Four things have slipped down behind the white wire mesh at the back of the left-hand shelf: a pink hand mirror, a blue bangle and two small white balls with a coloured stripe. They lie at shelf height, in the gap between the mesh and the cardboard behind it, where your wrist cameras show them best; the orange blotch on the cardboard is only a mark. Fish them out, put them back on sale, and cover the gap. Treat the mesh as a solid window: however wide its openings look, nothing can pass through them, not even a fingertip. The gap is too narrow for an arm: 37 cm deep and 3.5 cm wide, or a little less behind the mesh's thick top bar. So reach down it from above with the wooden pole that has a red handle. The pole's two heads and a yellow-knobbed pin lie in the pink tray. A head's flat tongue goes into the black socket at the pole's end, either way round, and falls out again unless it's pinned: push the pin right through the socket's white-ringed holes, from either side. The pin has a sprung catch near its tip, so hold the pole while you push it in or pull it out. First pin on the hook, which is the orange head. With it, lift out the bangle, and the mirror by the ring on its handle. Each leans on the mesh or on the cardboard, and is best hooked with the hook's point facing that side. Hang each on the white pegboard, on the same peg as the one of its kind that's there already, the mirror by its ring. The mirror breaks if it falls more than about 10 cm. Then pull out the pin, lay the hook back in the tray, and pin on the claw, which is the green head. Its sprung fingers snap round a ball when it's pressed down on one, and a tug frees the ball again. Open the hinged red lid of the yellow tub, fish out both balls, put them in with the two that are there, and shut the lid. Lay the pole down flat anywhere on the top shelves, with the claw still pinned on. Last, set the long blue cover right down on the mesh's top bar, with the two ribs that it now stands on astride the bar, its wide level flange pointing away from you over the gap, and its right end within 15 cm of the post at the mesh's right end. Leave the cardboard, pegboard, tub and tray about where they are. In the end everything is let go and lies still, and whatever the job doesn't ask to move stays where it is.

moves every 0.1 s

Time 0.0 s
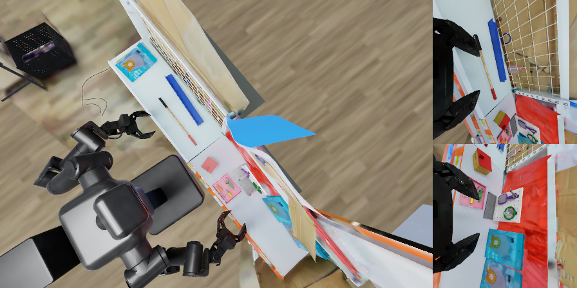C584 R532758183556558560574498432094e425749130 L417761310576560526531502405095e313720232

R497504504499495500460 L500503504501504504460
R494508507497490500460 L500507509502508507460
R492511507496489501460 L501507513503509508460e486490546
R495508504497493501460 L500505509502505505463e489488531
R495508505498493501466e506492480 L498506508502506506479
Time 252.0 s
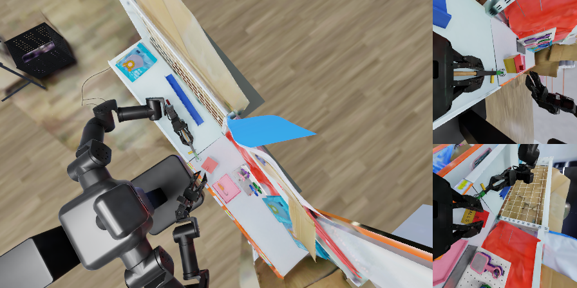C584 R481773238544528586590478461027e469724104 L460796281539550423411501455016e361728307

R496501495504508509500e484508498
R496502495503507509500e485507497
R498504494503508509500
R497501495503508508500
R497502496502506506500
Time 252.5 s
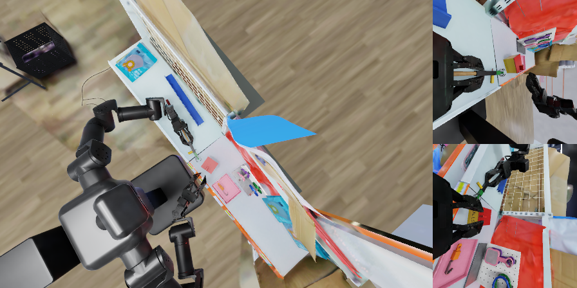C584 R481774235551530581586491449027e463727103 L460796281539550423411501455016e361728307

R498502499502503504500
R500503501501502503500
R500504502501502502500
R500504502501502502500
R500504502501502502500
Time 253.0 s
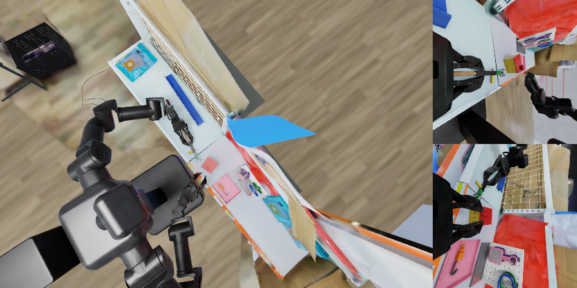C584 R482776235553530579584495445027e461729104 L460796281539550423411501455016e361728307

R500504502501502502500
R500504502501502503500
R500504502501502503500
R501503502
R500504502501502502500
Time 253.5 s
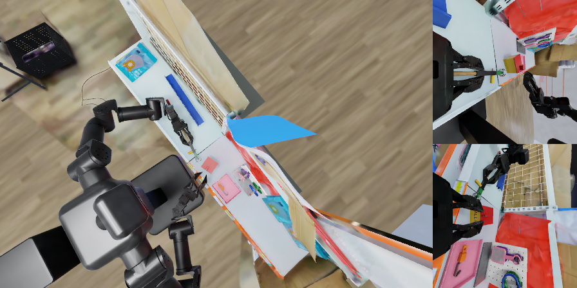C584 R483778236555531577582498443027e460730105 L460796281539550423411501455016e361728307

R500502502
hold
hold
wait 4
R502501505 L500500500500500500518
R504502510 L500500500500500500518
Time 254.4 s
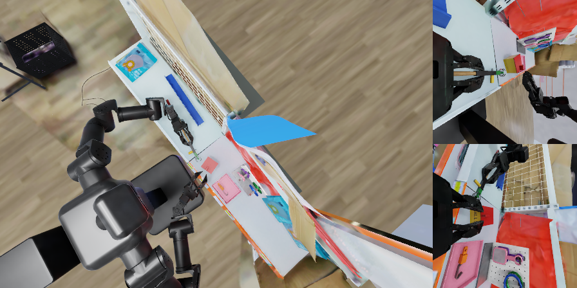C584 R483779237555532577581500442027e459732106 L460796281539550423411501455021e361728307

R505501510 L500500500500500500516
R505500510 L500500500500500500507
R506502510
R506501509 L500494500500500500507
R505501506 L500488500500500500507
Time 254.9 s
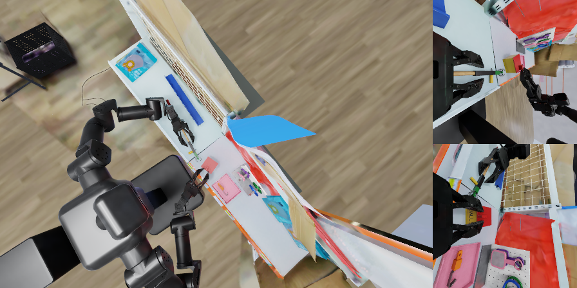C584 R485780242556531577581500442027e459735110 L460794280539550423411501455035e360728307

R503501505 L500485501500499500506
R503502505 L500485501
R502501503 L499492500
R502500501 L496498506502500501500
L493501511503500502500
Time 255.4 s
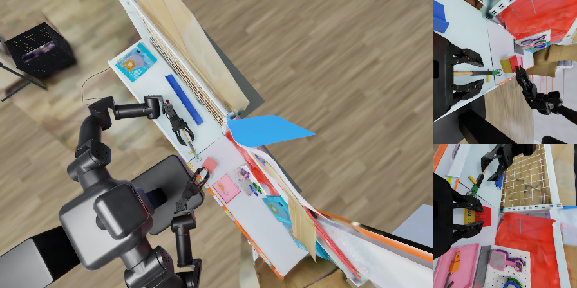C584 R486780243556531577581500442027e459736111 L459790282539551423411501455039e358724309

R501500501 L492500514504500502500
L493500514504500502500
L494500514504500502500
R500501501 L494499514504500502500
R501501501 L493499515505499502500
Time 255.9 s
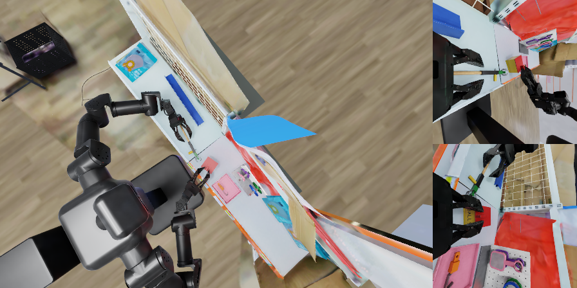C584 R487780243556531577581500442027e459736111 L456790288537558427411500455039e356721311

R501500501 L494499513504499502500
R500500501500500500480 L494500512504500502500
R500500501500500500480 L493501513504500502500
R500500500500500500485 L493499515504500502500
R500500500500500500495 L493499515504500503500
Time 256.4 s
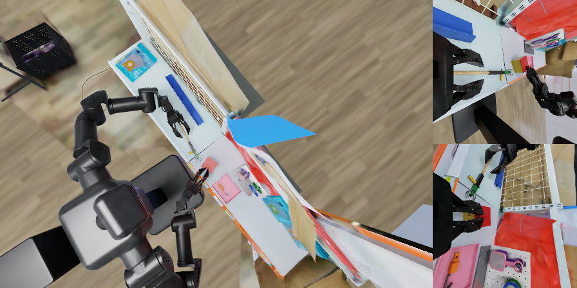C584 R487780243556531577581500442008e459736111 L452790295535564431411500455039e354717313

L494499514505500502500
L494499514505500502500
L493499515504499502500e496497500
L494499513504500502500e496498500
L493500512503500502500
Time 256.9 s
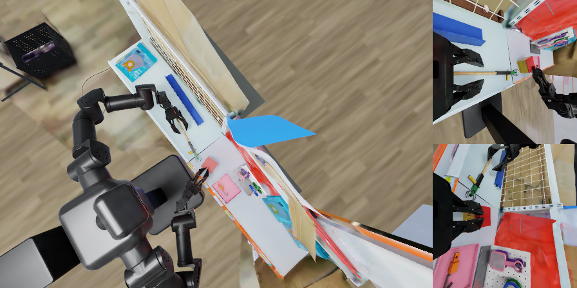C584 R487780243556531577581500442008e459736111 L449790301532570436411500455039e353714314

L493500512504500502500
L493500515505499502500
L494499515504499502500
L493500515504500502500
L493500515504500502500
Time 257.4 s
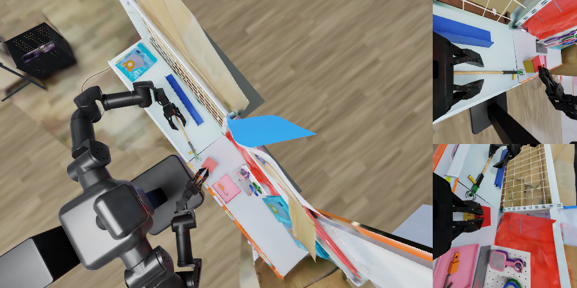C584 R487780243556531577581500442008e459736111 L445791308529575441411500455039e352711315

L493499515504500502500
L494499513504500502500
L494499514504499502500
L494499514504499502500
L494499514505500502500
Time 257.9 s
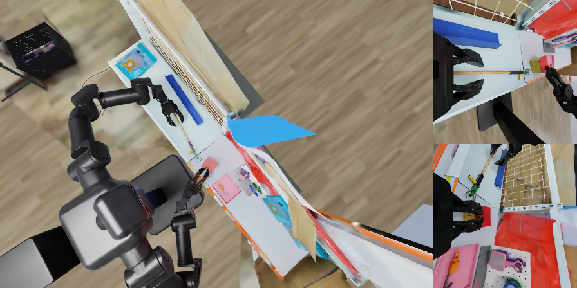C584 R487780243556531577581500442008e459736111 L442791314527580446411500455039e351709316

L494499514505500502500
L493499514504500502500
L493499514504500502500
L493499515504500502500
L494499513504500502500
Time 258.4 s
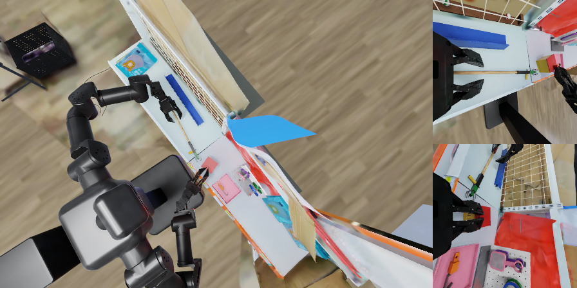C584 R487780243556531577581500442008e459736111 L439791321523585453411500455039e350706317

R500499500498500501500 L494499514504499502500
R501498500497500502500 L493499514504499502500
R501497501497500502500 L493499514504500502500
R501497500497500502500 L493499514504500502500
R501496500496500502500 L493500515505500502500
